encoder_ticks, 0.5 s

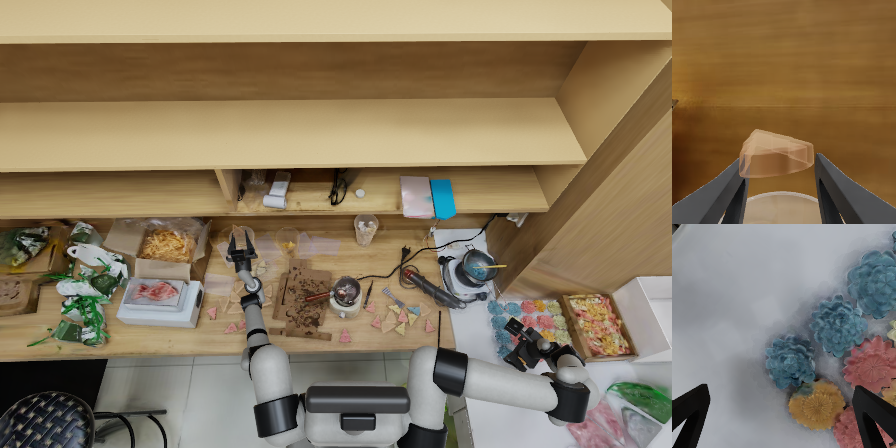R joints -28 100 -64 -82 40 -13 -43, 237 -549 83, 23 24 -94, 71 -71 -1, 89. L joints -10 9 14 -56 14 -45 -11, 612 375 176, 92 16 36, 17 -99 -1, 41. Camera -114 45 1346, 55 -1 -83, 0 -100 1
1732,3189,1321,1112,2503,1902,1560,89,1930,2149,2209,1413,2211,1539,1922,41

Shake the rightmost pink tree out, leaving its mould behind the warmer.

1732,3189,1321,1112,2503,1902,1560,89,1929,2149,2209,1411,2212,1538,1920,37
